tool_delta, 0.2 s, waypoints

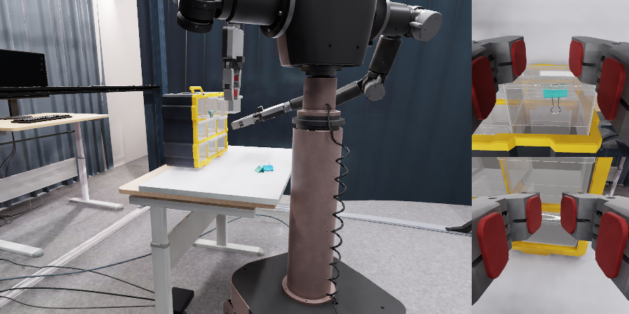R -11 204 1561, -93 34 16, 17 2 98, 26. L -17 59 1301, -3 100 4, -33 3 -94, 51. Camera 355, 0 23 97, 100 0 0

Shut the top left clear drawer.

R500500500500500500501 L500501503500499500499
